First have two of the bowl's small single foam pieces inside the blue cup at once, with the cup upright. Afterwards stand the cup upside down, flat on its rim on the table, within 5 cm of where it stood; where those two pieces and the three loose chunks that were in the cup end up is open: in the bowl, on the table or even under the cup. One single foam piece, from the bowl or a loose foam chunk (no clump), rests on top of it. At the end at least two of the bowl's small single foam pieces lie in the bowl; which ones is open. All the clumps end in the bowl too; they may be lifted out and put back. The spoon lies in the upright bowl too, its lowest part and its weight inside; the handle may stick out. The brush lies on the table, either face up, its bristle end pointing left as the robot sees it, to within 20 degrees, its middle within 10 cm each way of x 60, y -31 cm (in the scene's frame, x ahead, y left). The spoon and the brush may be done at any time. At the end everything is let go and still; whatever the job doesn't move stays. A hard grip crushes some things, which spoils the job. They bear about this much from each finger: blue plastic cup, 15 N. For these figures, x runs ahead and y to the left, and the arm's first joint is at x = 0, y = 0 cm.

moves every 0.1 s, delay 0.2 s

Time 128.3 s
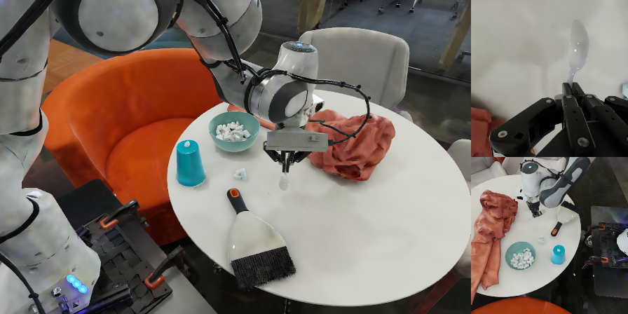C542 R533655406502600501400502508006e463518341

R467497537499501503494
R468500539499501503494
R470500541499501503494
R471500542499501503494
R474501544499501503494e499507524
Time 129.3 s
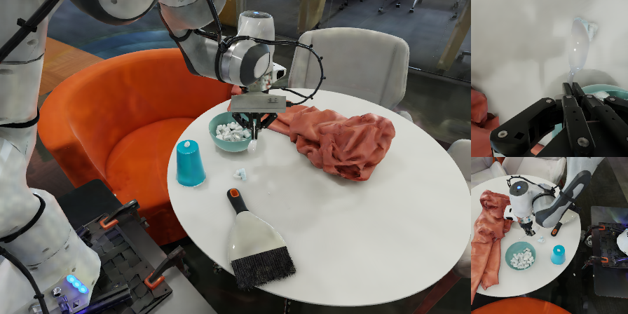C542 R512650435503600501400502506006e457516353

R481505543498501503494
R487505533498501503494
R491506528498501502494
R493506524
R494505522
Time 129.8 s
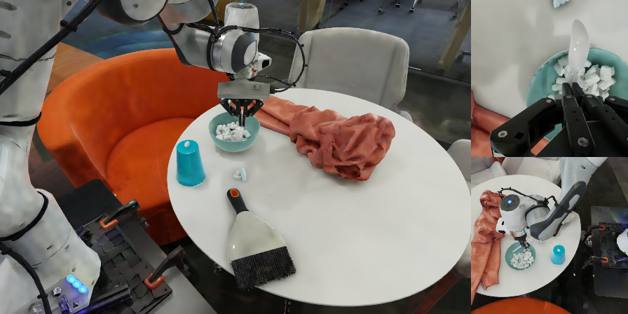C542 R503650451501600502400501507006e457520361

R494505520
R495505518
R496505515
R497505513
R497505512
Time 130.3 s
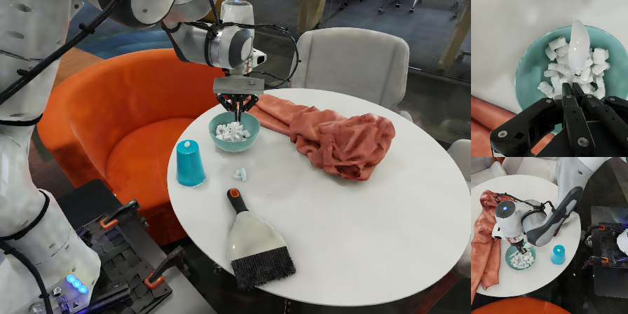C542 R501650456501600502400501507006e457522364

R497504512
R497504511
R499504509
R500504506
R501504504
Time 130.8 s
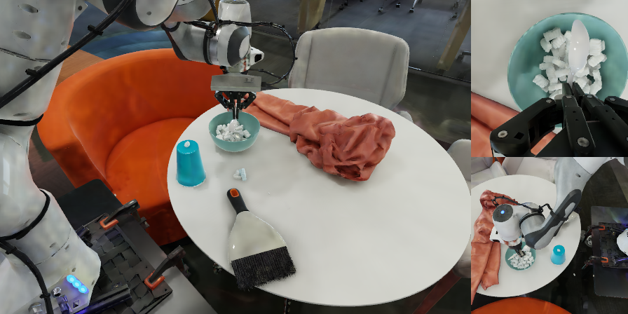C542 R499651460501600502400501507006e457523366

R501504503
R501504503
R501504503
R501504504
R500503503
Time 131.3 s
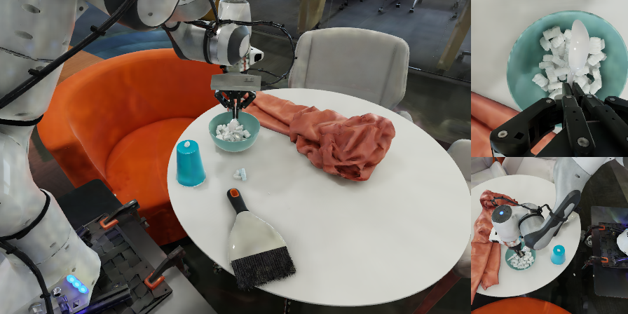C542 R499651460501600501400501508006e457523366

R500502502
hold
hold
hold
hold
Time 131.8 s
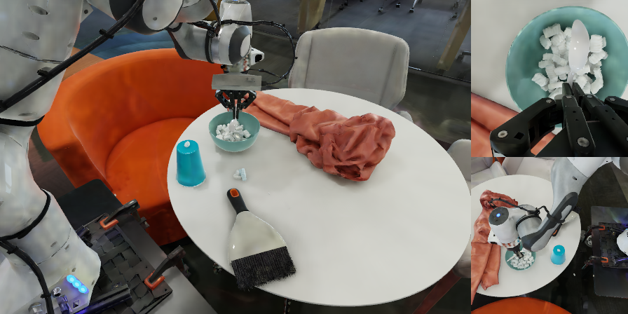C542 R499652461500600500400500508006e458525368

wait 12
R499507499
R498513499
R498517499
R498520501
R499520503
R500517505
R501516506
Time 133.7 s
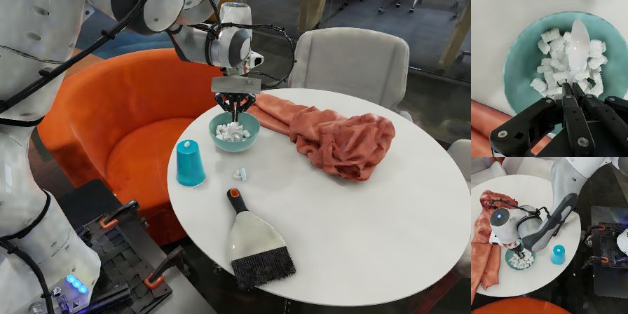C542 R498654460499600498400499508006e458525368

R502516506
R502516506
R502517506
R502514506
R502511507
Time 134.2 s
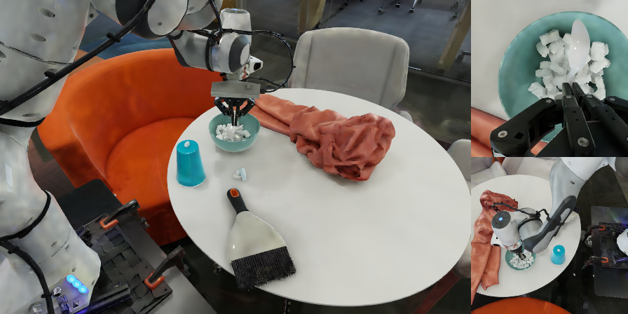C542 R498658460499600498400499508006e459527369

R503509507
R503508507
R503507507502500499518
R503507507502500499518
R502507506502500499517
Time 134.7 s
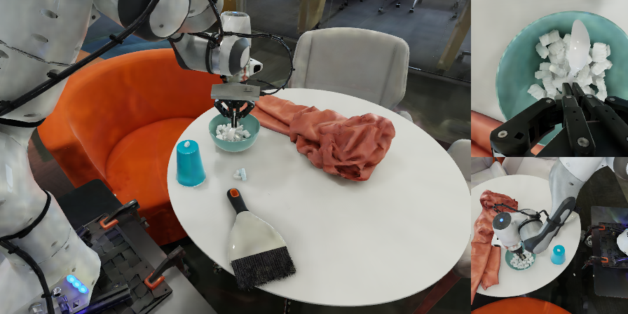C542 R498659460499600498400499508006e460528370

R502505505501500500508
R502503503
R502500502
R502499502
hold
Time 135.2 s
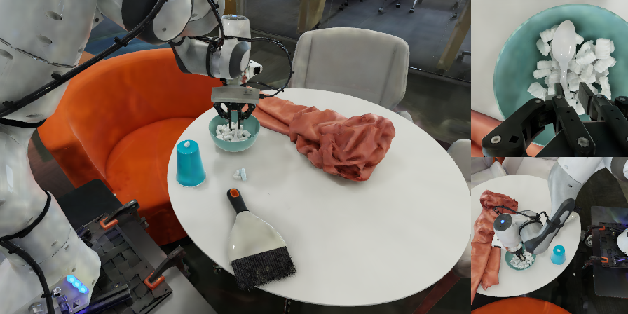C542 R498661461499600500400499508024e460529370

hold
hold
hold
hold
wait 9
R500476499
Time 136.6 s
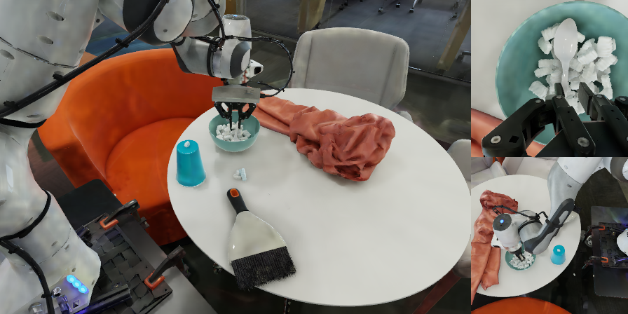C542 R499661461499600500400500508024e460529370

R500453499
R499451484500497500532
R499456467501495500532
R498470456501495501529
R495487444500495501520
R493497441500494502511
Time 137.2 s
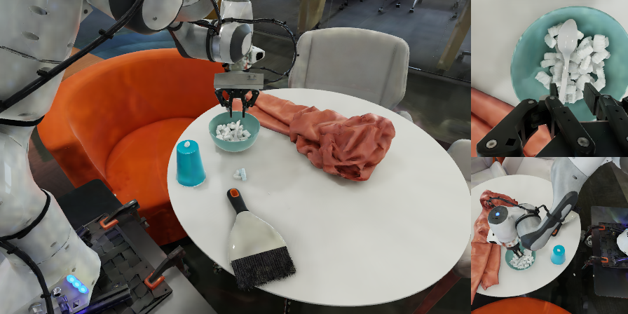C542 R501649459501600500400501504045e458523366

R491502441501493501500
R491501457503495501500
R491501457503496500500
R491500456503495500500
R492500450503494500500
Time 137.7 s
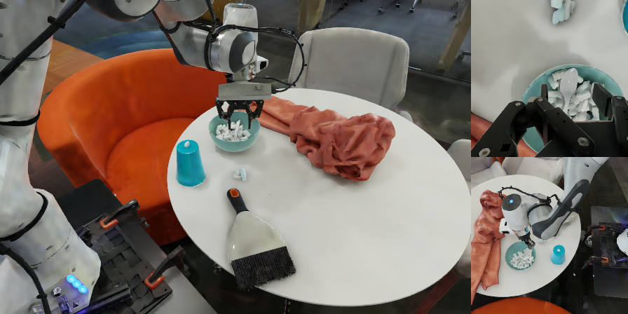C542 R502650442500600497400500496056e455517358

R493498460503496500500
R493498458503496500500
R493499456503495500500
R493500451503494499500
R493499460503496499500e479482485
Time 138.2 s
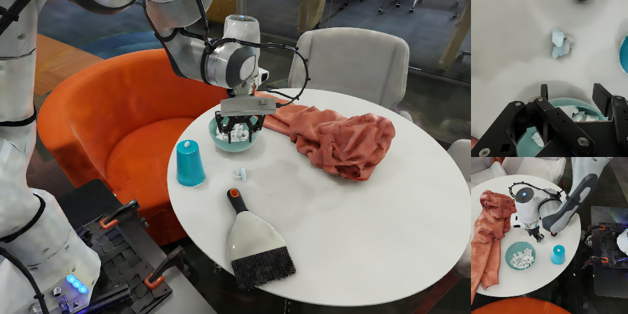C542 R502652427499600497401499489056e453513351

R493499459503496499500
R494499456503495499500
R496499450502494498500
R497498458502496498500
R497499457502496498500
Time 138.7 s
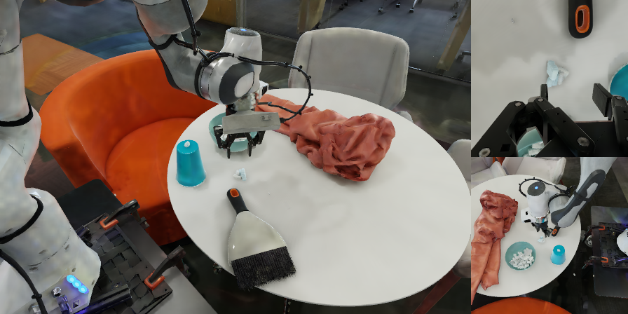C542 R501655413498600498402497481056e450510346

R497500455503496498500
R497501452503495498500
R497499459502497498500
R496499463502497498500
R496498469502497497500
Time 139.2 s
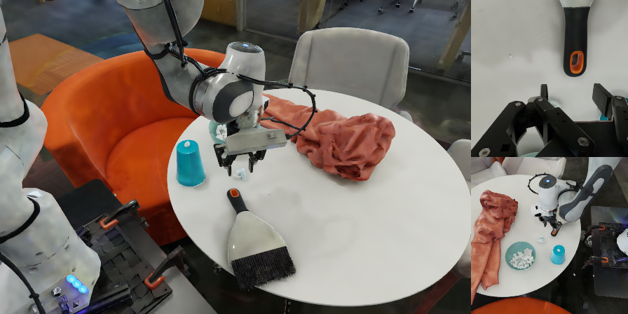C542 R502657400497600498403497475056e448508342

R496497472502498497500
R496497474502498497500
R497497477502499497500
R497496479502499498500
R497496481502500498500
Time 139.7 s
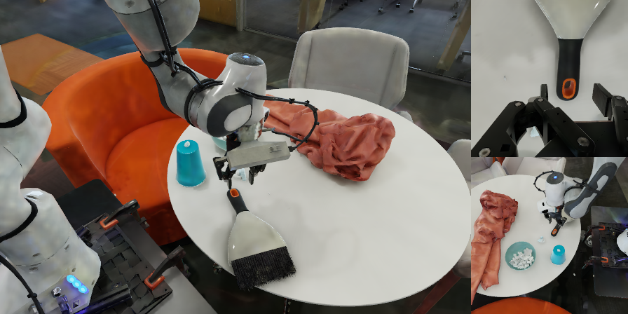C542 R502658391498600498405497470056e446506339

R497496483502500498500
R497497484502500497500
R497497484502500497500
R496496486502500497500
R497496488502500497500
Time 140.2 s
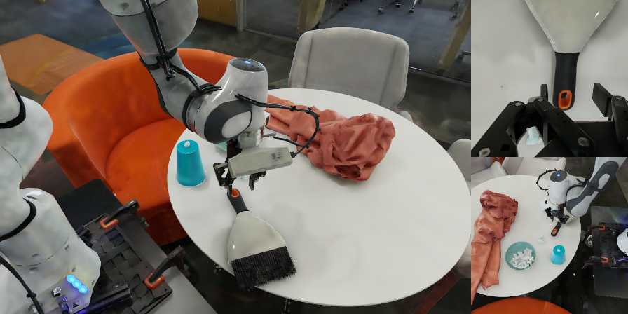C542 R502658387497600499405497468056e446506338

R497495491502501497500
R497495492502501497500
R497495493501501497500
R497495493501501498500
R497495493
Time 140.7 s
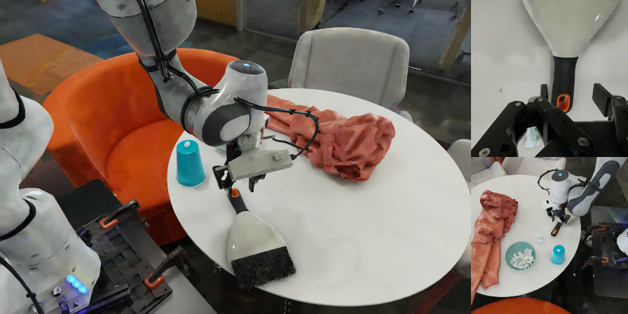C542 R502658385498600499406498467056e445505338

R498496495
R498498498
R498499501
R499500503
R500501503
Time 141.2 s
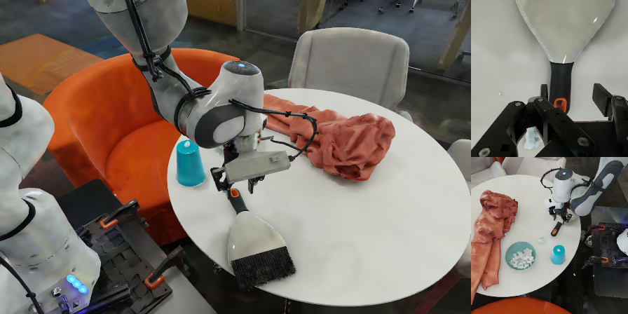C542 R501657383500600499405500468056e442504337

R501501502
R501501501
R501501501
R501501501
R501501502
R501501502
R501501502
R501501502
R501501502
R501501501
R501501501
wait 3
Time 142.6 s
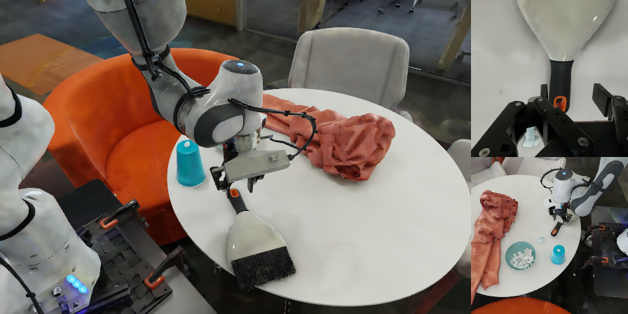C542 R501657384500600500405500468056e442504337

hold
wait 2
R501513498
R501523497
R502531497
R503533501
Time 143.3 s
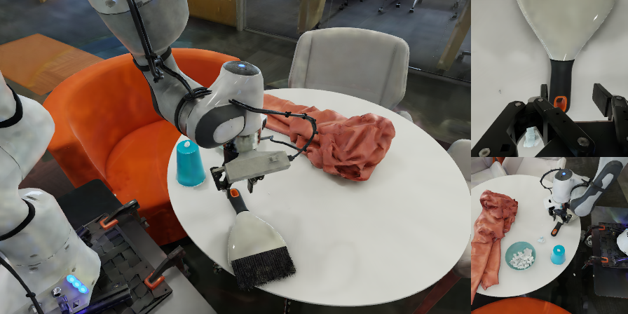C542 R501658383499600500405499468056e444505337

R503528504
R503523506
R503518506
R503515506501500497500
R502513505501500497500
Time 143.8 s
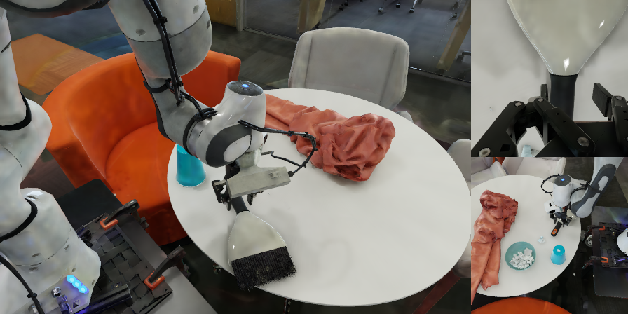C542 R501668382497600499405497468056e453510337

R502512504
R501512504
R501512504
R501509504
R501506504
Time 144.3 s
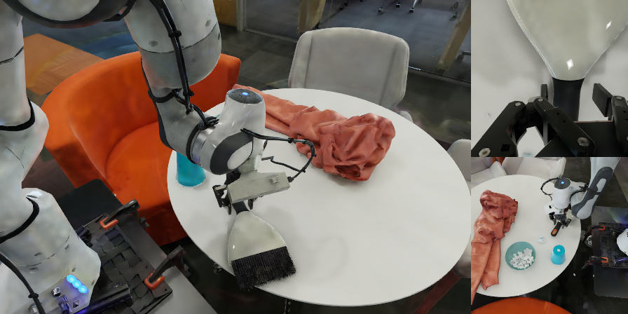C542 R502672382498600499405498468056e456512338

R501503504
R501502504
R501502504501500498460
R500502503501500498460
R499501502500500499460
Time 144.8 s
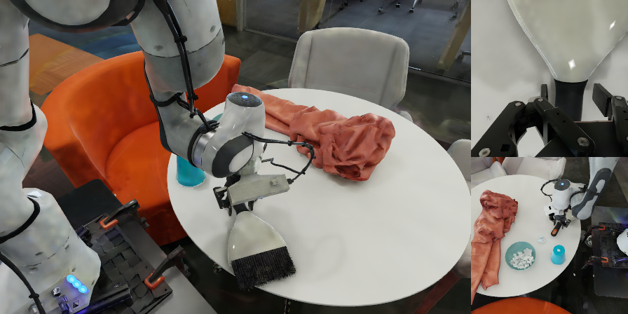C542 R502673382498600500405498468055e458513339

R499501500500500499460
R499500500500500500464
R499500500500500500464
R499500500500500500464
hold
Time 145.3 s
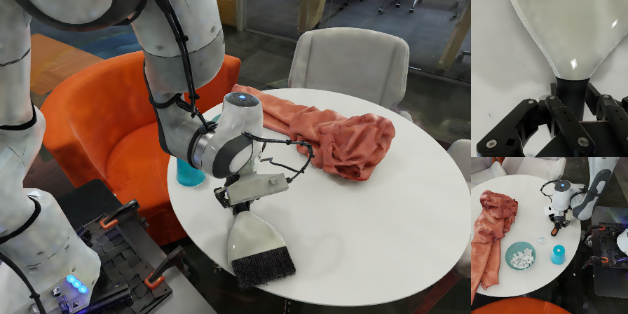C542 R502674383500600500405500468036e458514340

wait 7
R503478499
R506457498500502500490
R516455496500510500490
R525459488498516500490
R531472484497521500490
R534484485498525501490
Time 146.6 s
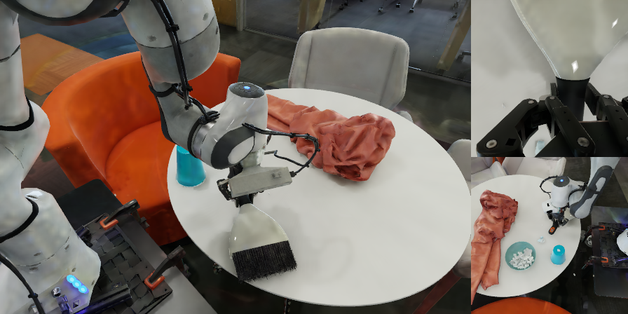C542 R505667385500600502403501474036e455511338

R536491487499527502490
R538495488499528503490
R540498490499528503490
R541499493500528503490
R540500495500528503490
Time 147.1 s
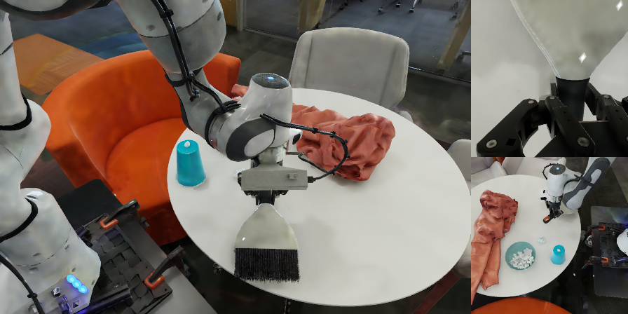C542 R519661380503600501400503506036e454510336

R540500496500528504490
R540500496500528504490
R540500496500528504490
R539500496500528504490
R538500496500528504490
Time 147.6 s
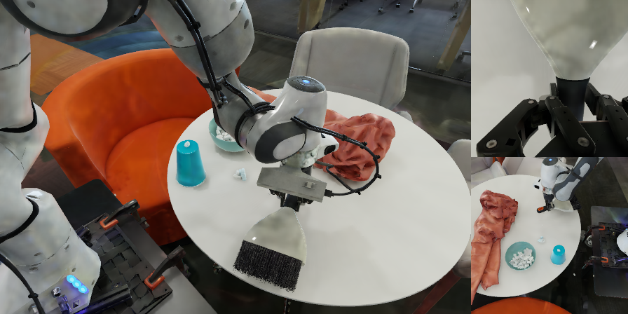C542 R535661376503600500408503540036e460515337

R537501496500528503490
R537501496501528503490
R533501496501528504490
R529501496501528504490
R525501496501528504490e511514511
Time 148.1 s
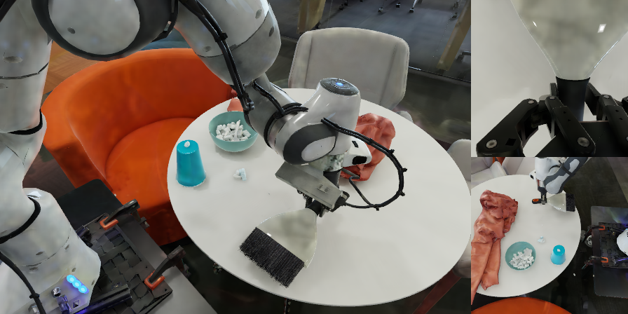C542 R551662373503600500431502572036e466521338

R521501497501528504490
R518501498501528504490
R517501499501528504490
R516501498501528504490
R516502497501528504490
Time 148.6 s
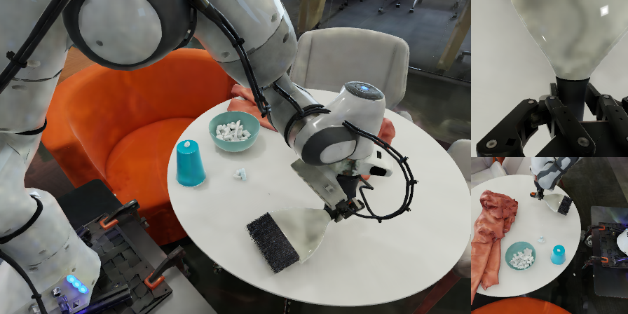C542 R560662371503600499457502590036e469525341

R516502496501528504490
R515502496502528504490
R515502497502528504490
R514503497502528504490
R514503497502528504490
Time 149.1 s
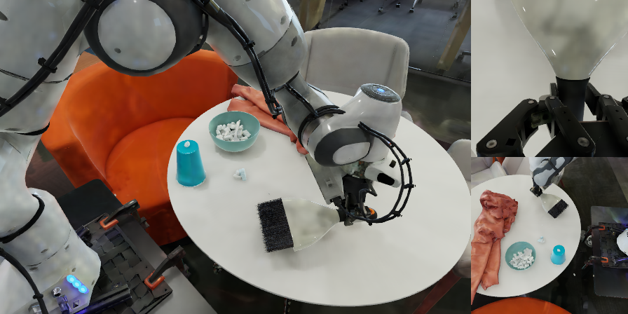C542 R568663368504600499495501600036e472529344

R514503497502528504490
R514503497502528504490
R514503497502528504490
R513504497502528504490
R513504497502529504490
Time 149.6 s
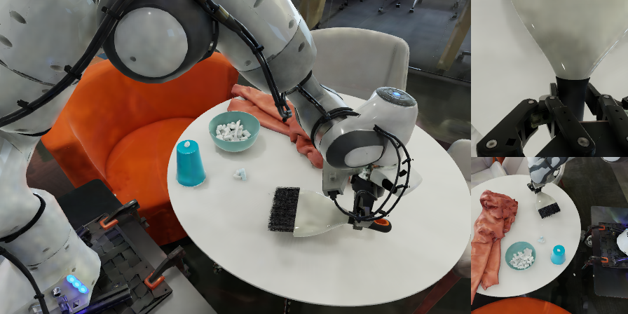C542 R574663366504600498529500596036e475533346

R511505498502529504490
R510505499503528504490
R511509499503527504490
R512512498503524504490
R509511498503517505490
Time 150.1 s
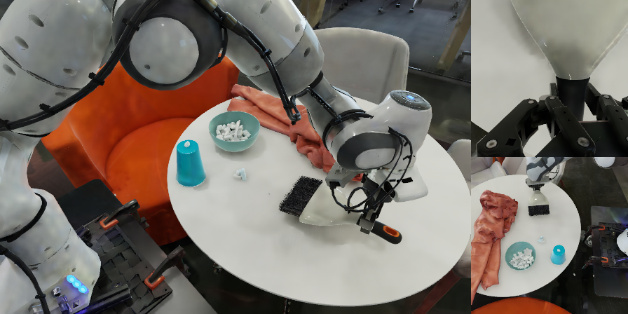C542 R579664364504600498558500581036e477537348

R504514500503510505490
R500514502503506504490
R498514503503504504490
R497513503503503504490
R498512503503502504490
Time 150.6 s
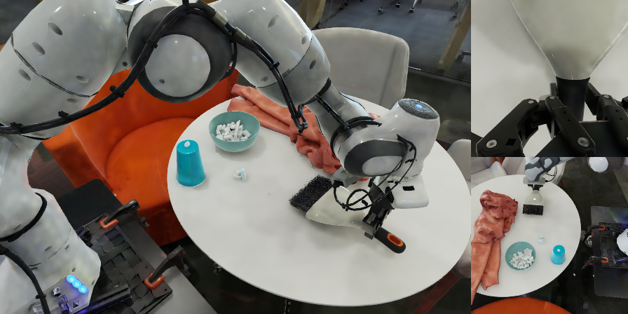C542 R583668362503600498571500571036e479542349

R498511502503502503490
R498511502503501503490
R498510502503501503490
R499507502503501503490
R498506502503501503490
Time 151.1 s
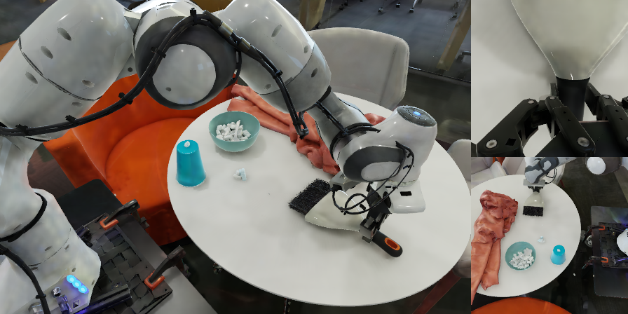C542 R583672363502600497571500570036e480545350

R498506502503502503520
R497505502503502503520
R497505502503502503520
R497504501502501503513
R497502500
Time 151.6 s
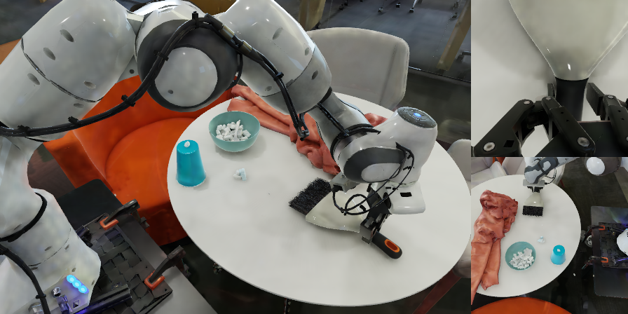C542 R583673363502600498572500570047e481545350

R498500499
hold
hold
hold
hold
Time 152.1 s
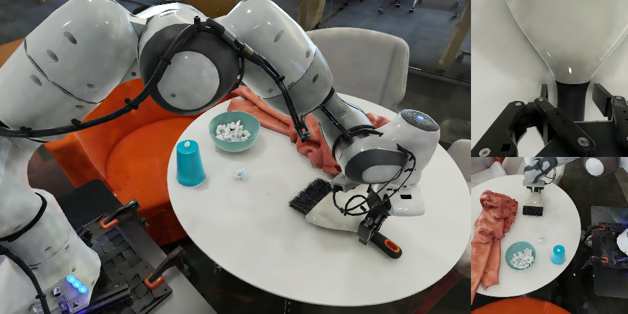C542 R582674363500600499573501569056e481546350

hold
hold
hold
hold
hold
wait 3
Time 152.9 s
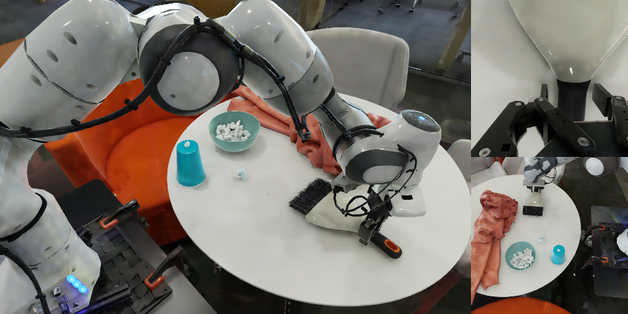C542 R582674363500600499572501569056e481546349

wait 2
R500478500
R499456500
R499435500500500500532
R497422499500500500532
R495418497499500500528
R492421494499500500519
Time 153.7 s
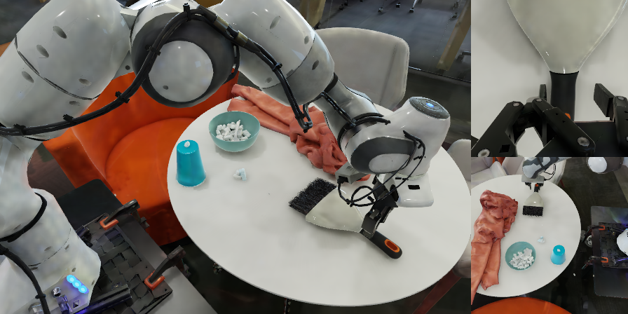C542 R584661364500600501572499569068e479541348

R490447492498500500510
R490472491
R490493491497500501500
R491503492496499501500
R493505492496499500500
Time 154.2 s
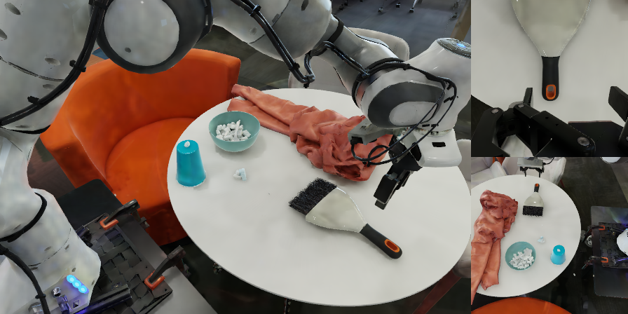C542 R584640365500600503572498569087e473531347

R495502493496499500500
R497500495
R499498497
R499497499
R499497500
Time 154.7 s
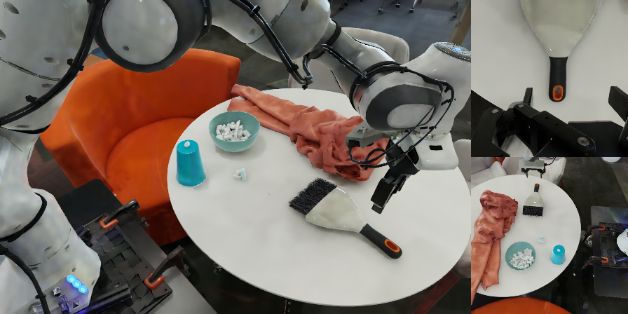C542 R582641363499600500572500570087e473530347

R500498501
hold
hold
hold
hold
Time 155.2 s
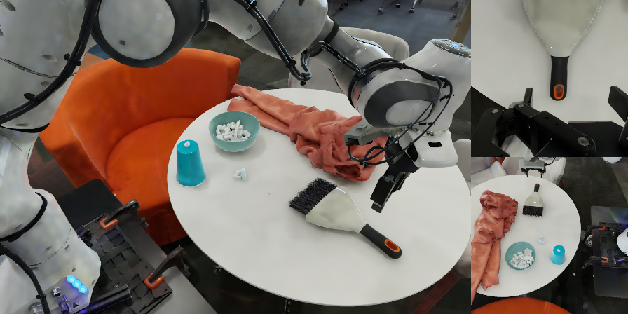C542 R582640363499600499571501570087e472529347

hold
hold
hold
hold
hold
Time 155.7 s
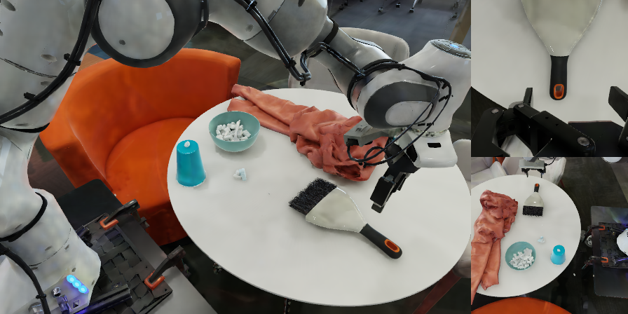C542 R582641363500600499572501570087e472529347

hold
hold
hold
hold
hold
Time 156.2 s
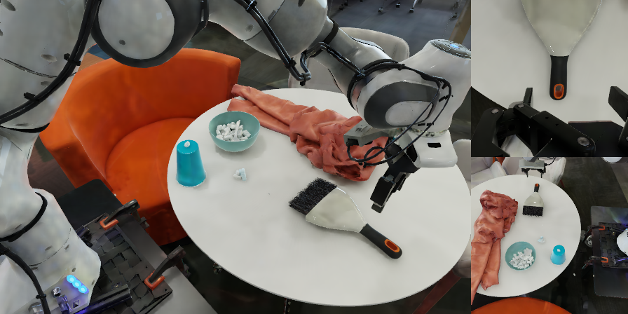C542 R582641363500600499572501570087e472529347

hold
hold
hold
hold
hold
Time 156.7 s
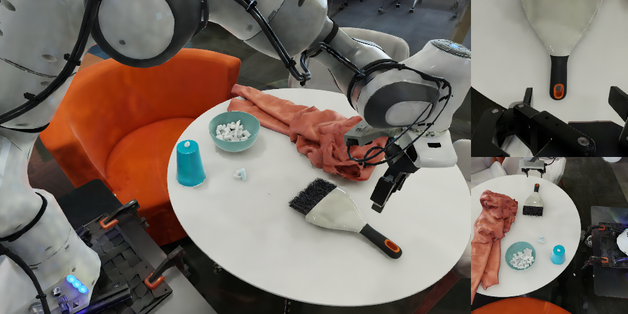C542 R582641363500600499572501570087e472529347

done
